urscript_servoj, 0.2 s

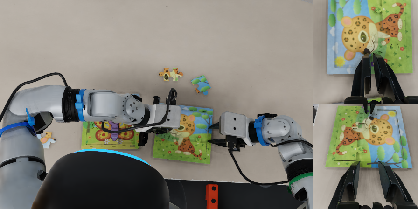R joints -30 -74 45 10 35 -15 67, 219 -164 15, -2 74 -67, 100 4 0, 30. L joints -72 38 -71 -17 -62 55 -11, 215 -46 20, 1 -56 -83, -100 -3 1, 6. Camera 64 -44 672, 31 4 -95, 14 -99 0
servoj([-0.5284, -1.2961, 0.7880, 0.1812, 0.6185, -0.2684, 1.1761]) # right
rq_move(163) # right
servoj([-1.2575, 0.6554, -1.2377, -0.2963, -1.0781, 0.9606, -0.1996]) # left
rq_move(237) # left

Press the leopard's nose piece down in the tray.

servoj([-0.5161, -1.2945, 0.8015, 0.1835, 0.6068, -0.2565, 1.1722]) # right
rq_move(161) # right
servoj([-1.2392, 0.6505, -1.2580, -0.2900, -1.0553, 0.9453, -0.1968]) # left
rq_move(238) # left
